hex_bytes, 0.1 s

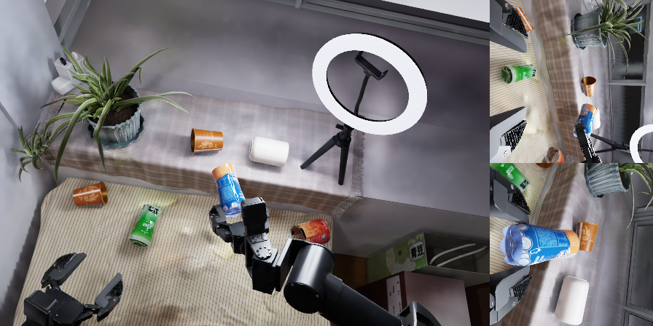R 101 894 346, -21 57 79, 96 -1 26, 66. L -186 877 184, 42 38 83, 89 0 -45, 82. Camera 1144, 13 88 46, 99 -15 0

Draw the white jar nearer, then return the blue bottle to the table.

74480C7FA7FB80580546C800800800800800800000
